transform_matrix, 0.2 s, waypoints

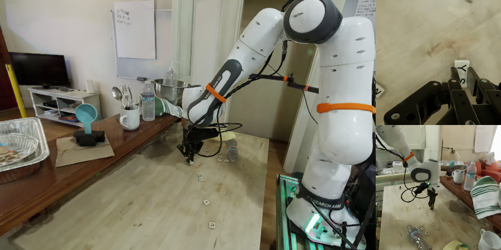R 488 -80 28, -2 0 -100, 59 81 -1, 18. Camera 223 631 521, 34 -86 -39, -92 -39 5
matrix: -0.810 0.587 -0.018 0.488 0.587 0.810 -0.002 -0.080 0.013 -0.012 -1.000 0.028; gripper: 0.018

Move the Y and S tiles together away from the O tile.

matrix: -0.825 0.564 -0.005 0.494 0.564 0.826 0.001 -0.083 0.005 -0.002 -1.000 0.017; gripper: 0.000
